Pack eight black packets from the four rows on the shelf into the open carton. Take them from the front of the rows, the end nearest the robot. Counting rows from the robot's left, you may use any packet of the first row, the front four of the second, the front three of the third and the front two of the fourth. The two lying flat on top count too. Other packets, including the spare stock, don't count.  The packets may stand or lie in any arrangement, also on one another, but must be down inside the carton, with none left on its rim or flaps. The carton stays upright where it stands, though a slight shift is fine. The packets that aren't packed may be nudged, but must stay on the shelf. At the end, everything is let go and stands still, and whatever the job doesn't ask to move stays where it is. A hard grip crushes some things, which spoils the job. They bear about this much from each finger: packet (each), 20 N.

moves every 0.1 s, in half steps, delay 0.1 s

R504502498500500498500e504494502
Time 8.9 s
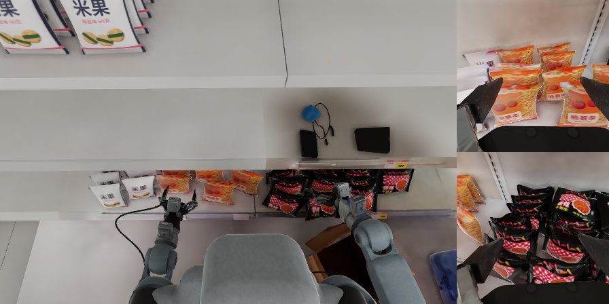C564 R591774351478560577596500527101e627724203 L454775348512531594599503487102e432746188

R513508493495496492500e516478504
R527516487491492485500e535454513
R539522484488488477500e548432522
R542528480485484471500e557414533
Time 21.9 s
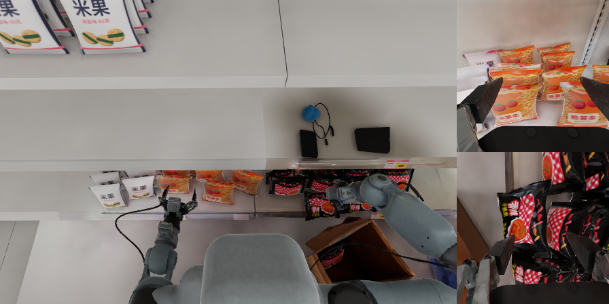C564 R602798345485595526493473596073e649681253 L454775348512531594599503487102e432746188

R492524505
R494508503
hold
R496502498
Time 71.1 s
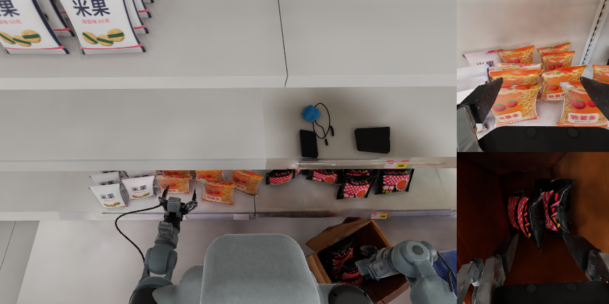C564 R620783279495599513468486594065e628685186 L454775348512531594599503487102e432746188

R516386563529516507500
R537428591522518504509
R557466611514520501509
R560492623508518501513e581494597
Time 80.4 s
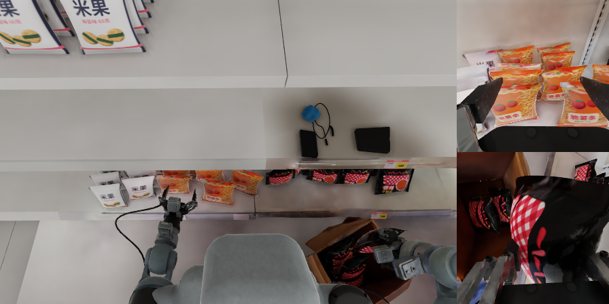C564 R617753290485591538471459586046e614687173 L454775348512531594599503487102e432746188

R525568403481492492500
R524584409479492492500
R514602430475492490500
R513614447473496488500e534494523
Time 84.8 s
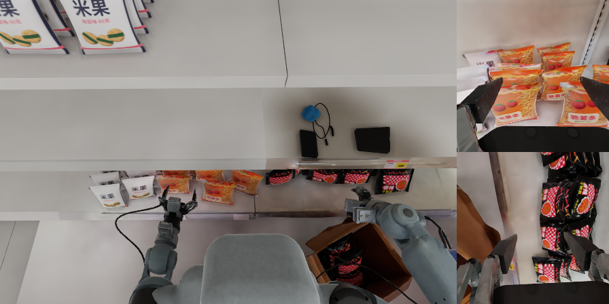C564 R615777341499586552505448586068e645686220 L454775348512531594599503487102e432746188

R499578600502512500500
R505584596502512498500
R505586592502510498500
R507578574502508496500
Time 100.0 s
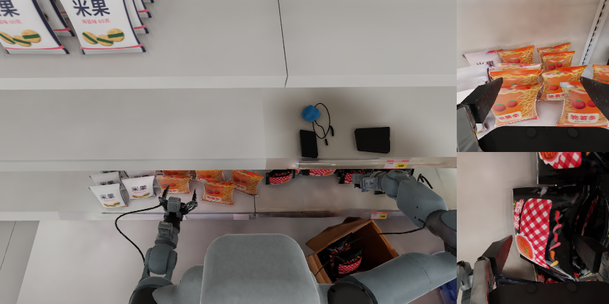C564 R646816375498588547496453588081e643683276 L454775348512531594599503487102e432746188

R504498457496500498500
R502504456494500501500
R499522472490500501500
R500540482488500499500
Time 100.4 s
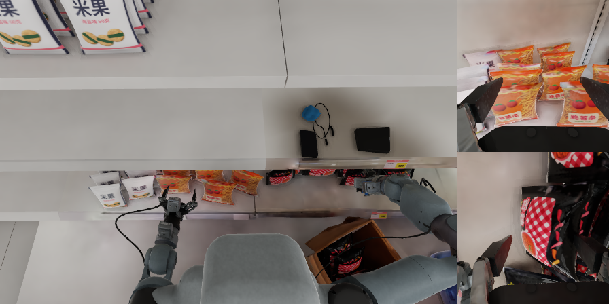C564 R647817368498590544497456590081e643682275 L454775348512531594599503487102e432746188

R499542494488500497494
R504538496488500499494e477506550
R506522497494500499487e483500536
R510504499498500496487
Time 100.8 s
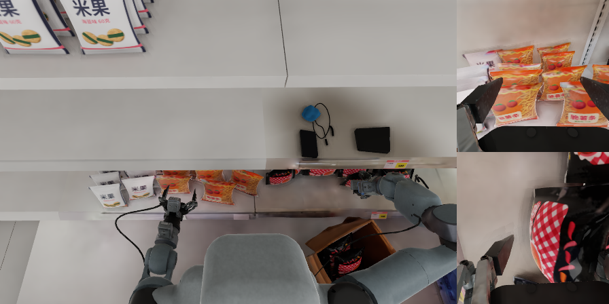C564 R646824367498593538496462592074e641683281 L454775348512531594599503487102e432746188

R506498499500500498487
R502498502500500500487
R500498502500500500487
R500498502500500500487
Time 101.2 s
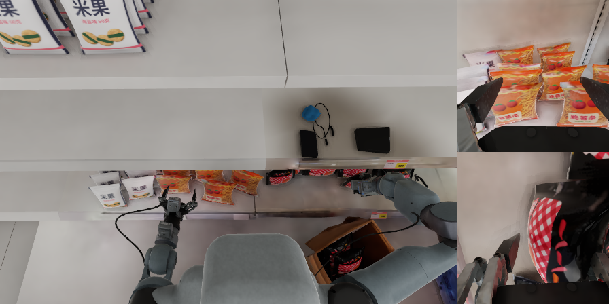C564 R647824367499593538496462592055e640683283 L454775348512531594599503487102e432746188

R500500500500500500487
R500500500500500500487
R500500500500500500487
R500502498500500500487
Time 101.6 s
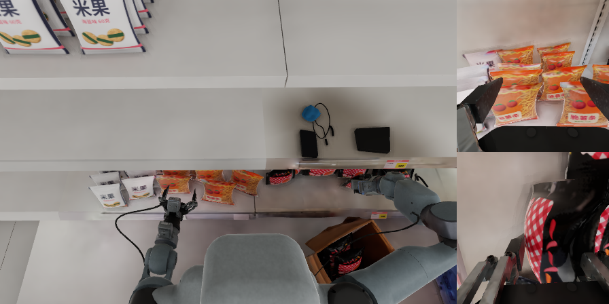C564 R647824368499592538496462592041e640683283 L454775348512531594599503487102e432746188

R500502498500500500487
R500502498500500500487
R500502498500500500487
R500502498500500500487
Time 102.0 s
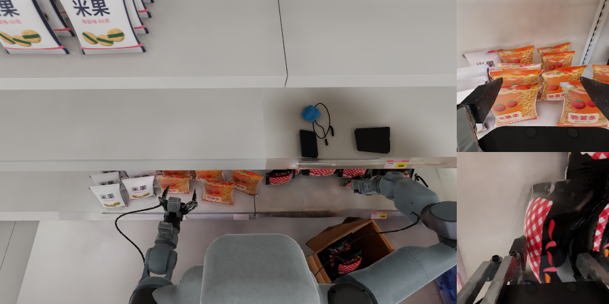C564 R647824368499592538496462592035e640683283 L454775348512531594599503487102e432746188

R500502498500500500494
R500500498500500500494
R500496498500500500494
R500490496500500500504
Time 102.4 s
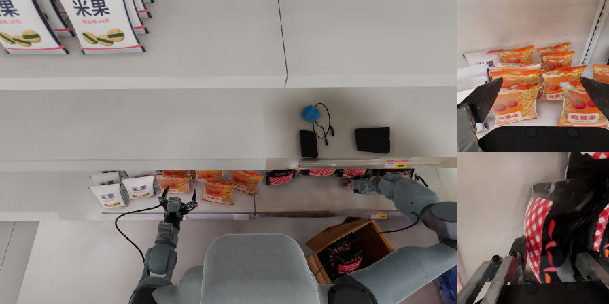C564 R647824368499592538496462592035e640683282 L454775348512531594599503487102e432746188

R500486496
R502482502
R501478506
R501476506
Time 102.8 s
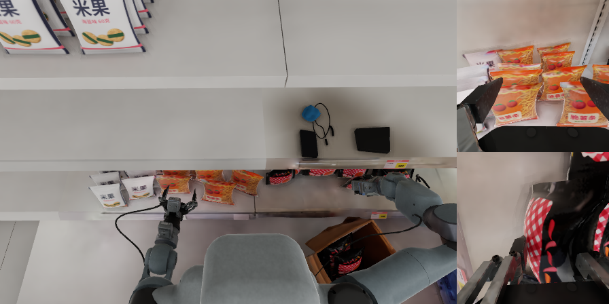C564 R647822366499593538496462593035e641681280 L454775348512531594599503487102e432746188

R500464502e505476487
R500450502e510472477
R500426482
R498410460504502502500
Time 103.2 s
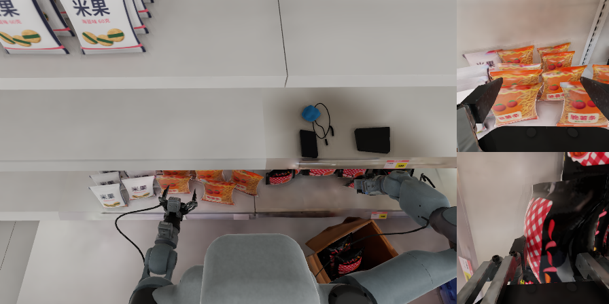C564 R648813363500593537495463593035e644678271 L454775348512531594599503487102e432746188

R493398450508504503500
R485392451508504503500
R482378461512506503500
R482368476514506503500
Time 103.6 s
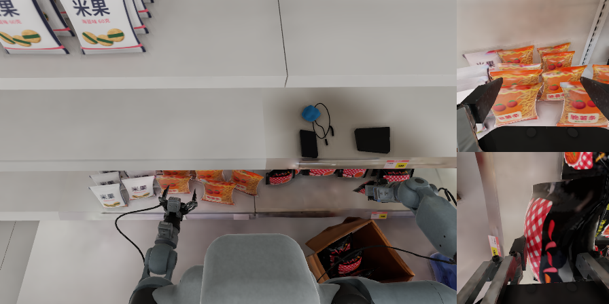C564 R649794349502592539498462592035e648683242 L454775348512531594599503487102e432746188

R483356486518506502500
R487350491518506500500
R484352479516504499500
R481356470516502497500
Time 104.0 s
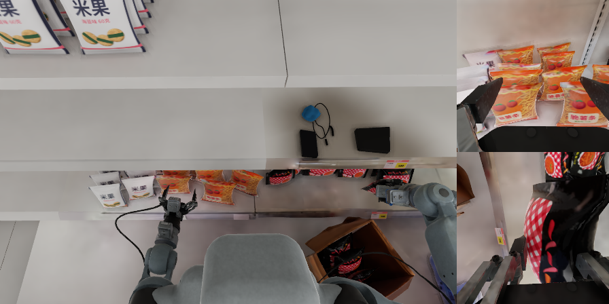C564 R647768343503589546503454589035e644698219 L454775348512531594599503487102e432746188

R463382443512496499500
R449404422506488499500
R433440404500480502500e458506416
R426466398498476502500e453486408
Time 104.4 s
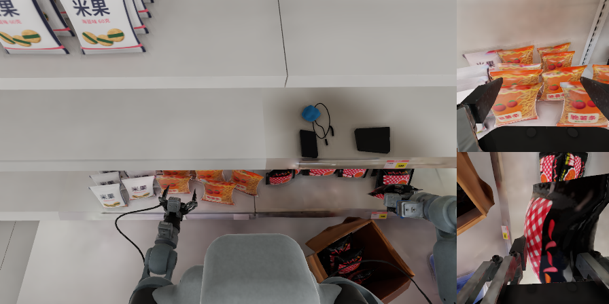C564 R637750328499587549497451587035e636705204 L454775348512531594599503487102e432746188

R428490390494474501500
R426498392494474501500
R433502408494476503500e446466421
R442502421496480502500e453442426
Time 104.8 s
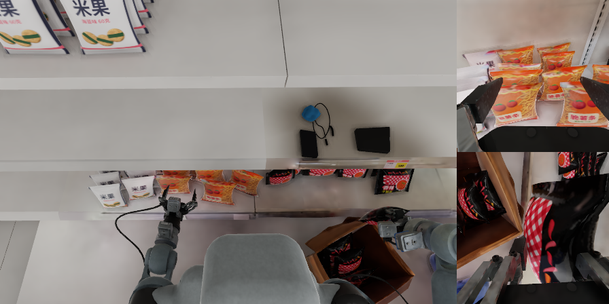C564 R622750306488589543482455588035e626704188 L454775348512531594599503487102e432746188

R464502441496486500500
R474500460496490500500
R486496483e488468483
R496496496e495470488
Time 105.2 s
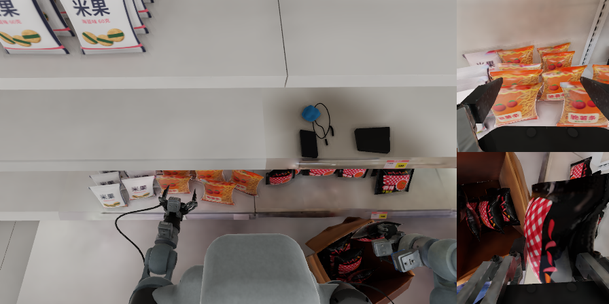C564 R616750297485591539475458587035e620697180 L454775348512531594599503487102e432746188

hold
R500496504
R500496504
R500496504
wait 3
R505512486498498496506
R507524471491496495500
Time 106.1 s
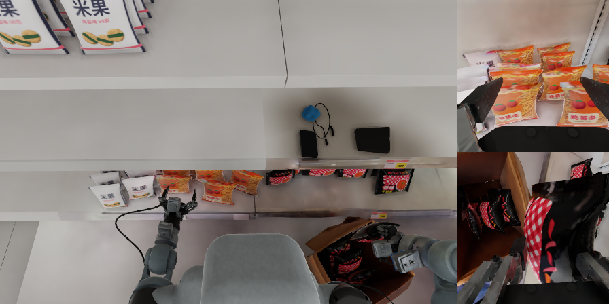C564 R616750296486591539474458587036e620692179 L454775348512531594599503487102e432746188

R509552451481494492500e499436492
R515572440475490486500e508414499
R509598441469488487500
R504610455469488487500
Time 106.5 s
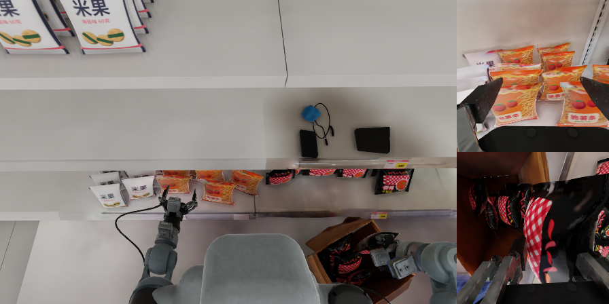C564 R620764286492597524466475590036e623684181 L454775348512531594599503487102e432746188

R498618476469492487500
R495622490471494489500
R494618499473494490500
R500612496475496490500
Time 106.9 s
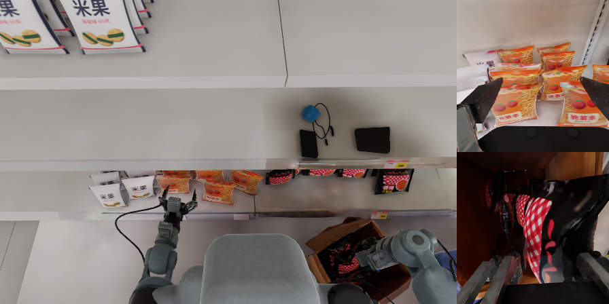C564 R619787285501600505460495591036e636681197 L454775348512531594599503487102e432746188

R501590494485498493500
R505572489492498497500
R505552487
R505538491e506514518
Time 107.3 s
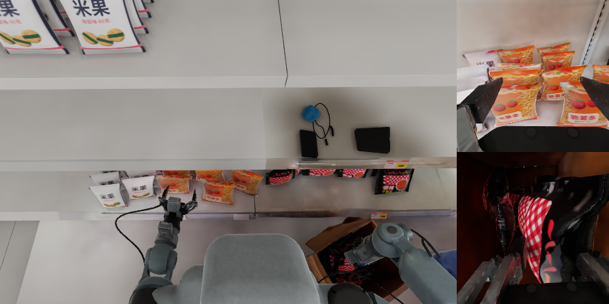C564 R619802285503600499458502591036e644681212 L454775348512531594599503487102e432746188

R505524493498502500518e500516502
R504514496498502500518
R504506496500500498513
R502502498
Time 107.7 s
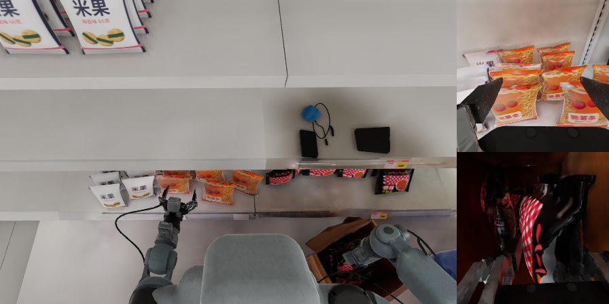C564 R620805284504600498459503591053e644682214 L454775348512531594599503487102e432746188

hold
R502502496
R502502496
hold
R500480498
R500458500
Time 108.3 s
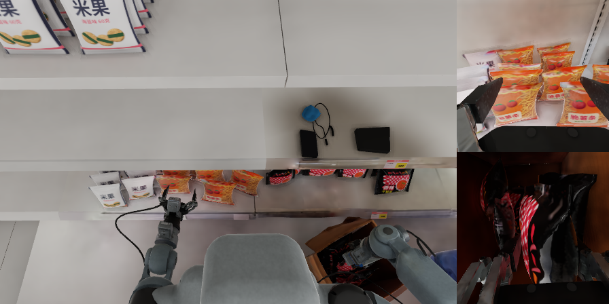C564 R620804284504600498458503591053e643682211 L454775348512531594599503487102e432746188

R496424504502502502505
R497400506506502503505
R498384504517506508524
R502378500525510512521
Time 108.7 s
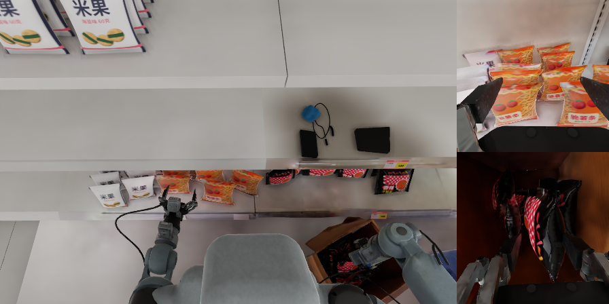C564 R619786283500600502461498592063e636683199 L454775348512531594599503487102e432746188

R508392495525512512531e424480397
R508408497523510510520e434466422
R509434493514506505519
R508454495510504503510
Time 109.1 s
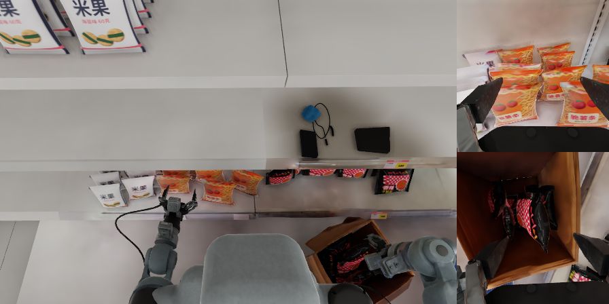C564 R620767282493598517468481593095e624681181 L454775348512531594599503487102e432746188

R502476498506502501506
R504492500e493490495
Re502490502
hold
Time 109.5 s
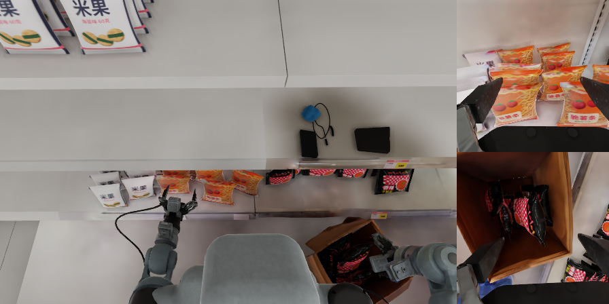C564 R620764281492598520470479593100e620680178 L454775348512531594599503487102e432746188

hold
hold
hold
hold
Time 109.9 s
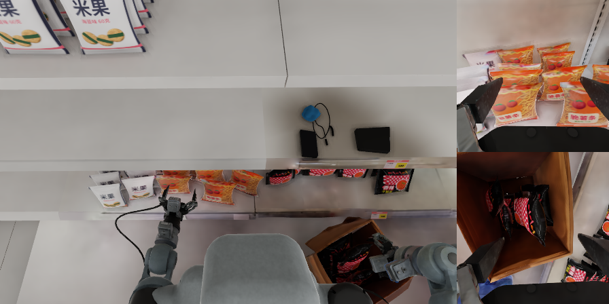C564 R620764282492598520469479593100e620680178 L454775348512531594599503487102e432746188

hold
hold
hold
hold
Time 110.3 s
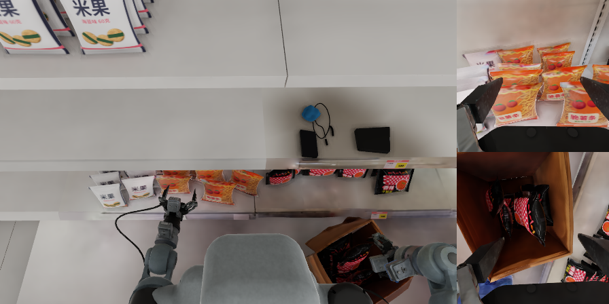C564 R620764282492598520469479593100e620680178 L454775348512531594599503487102e432746188

hold
hold
hold
hold
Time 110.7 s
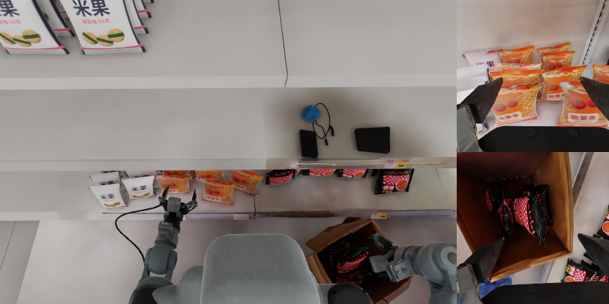C564 R620764282492598520469479593100e620680178 L454775348512531594599503487102e432746188

done
